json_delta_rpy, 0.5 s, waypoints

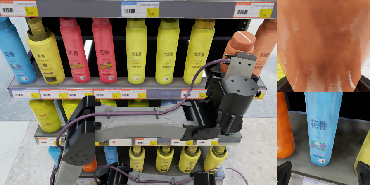R 197 94 -208, 95 20 -24, 22 -97 5, 82. L 213 -260 428, 95 -31 1, -31 -95 1, 59. Camera -247 -8 810, 69 -1 -72, 0 -100 1

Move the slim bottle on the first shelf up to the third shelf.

{"right": {"position": {"x": 2.6, "y": 7.3, "z": 13.6}, "rotation": {"roll": 3.0, "pitch": -1.1, "yaw": -1.2}}, "left": {"position": {"x": 0.2, "y": -1.2, "z": -5.3}, "rotation": {"roll": 0.7, "pitch": 0.0, "yaw": 0.2}, "grip": 0.21}}
